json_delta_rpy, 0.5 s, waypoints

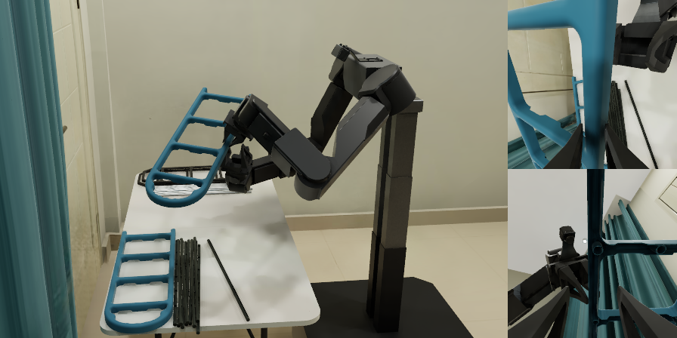R 439 -2 344, 9 34 93, 92 -38 5, 49. L 466 82 387, 44 -48 -76, -82 13 -56, 21. Camera 560 1785 917, -10 -93 -34, -99 10 0

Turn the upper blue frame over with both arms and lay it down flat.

{"right": {"position": {"x": 7.5, "y": 21.2, "z": 44.8}, "rotation": {"roll": -0.8, "pitch": -2.2, "yaw": 1.4}}, "left": {"position": {"x": -1.8, "y": -2.8, "z": -0.2}, "rotation": {"roll": 0.0, "pitch": -0.1, "yaw": -0.2}, "grip": 0.00}}
